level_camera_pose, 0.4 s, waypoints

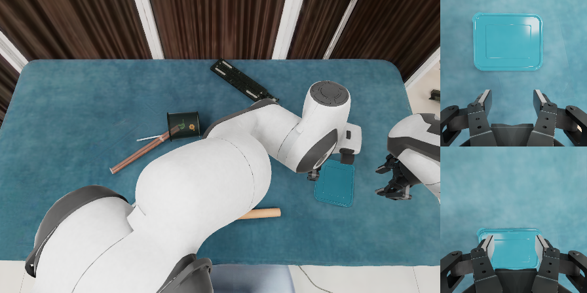R 442 763 241, -19 98 4, -24 -1 -97, 53. L 261 765 286, 19 98 -7, -23 -2 -97, 53. Camera 868, 0 91 41, 100 0 0
R610691310481598504476499403053 L565691322519598493477498403053

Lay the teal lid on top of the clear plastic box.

R609706314480598504477499403054 L569705323520598494477499403054
